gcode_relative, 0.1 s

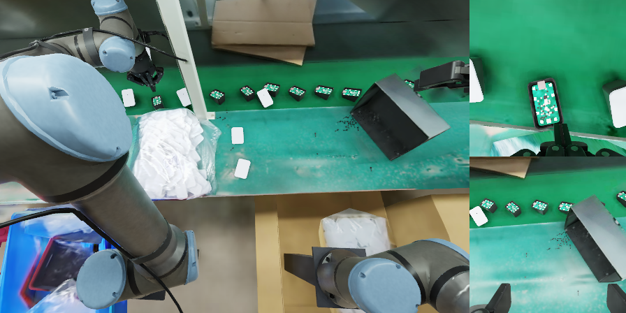R 366 -370 417, 46 -1 -89, -2 -100 0, 87. L 613 339 101, 0 0 -100, 19 -98 0, 0. Camera 75 1 765, 37 3 -93, 3 -100 -2

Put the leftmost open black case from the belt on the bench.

T1 G91 G1 X0.0 Y0.0 Z0.0 A0.0 B0.0 C0.0 S87.6
T2 G91 G1 X-0.1 Y1.9 Z-3.9 A0.0 B0.0 C1.6 S40.1
